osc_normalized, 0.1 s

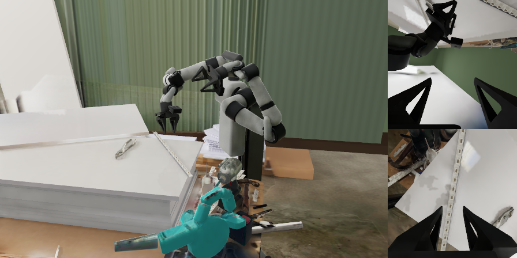R 398 188 296, 0 36 -93, 98 18 8, 43. L 277 245 519, 92 -3 -38, -10 94 -31, 89. Camera 826 1701 880, -32 -88 -34, -94 34 0

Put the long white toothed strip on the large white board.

[0.000, 0.020, -0.020, -0.015, 0.023, -0.038, 0.05, 0.000, 0.000, 0.000, 0.000, 0.000, 0.000, -0.98]
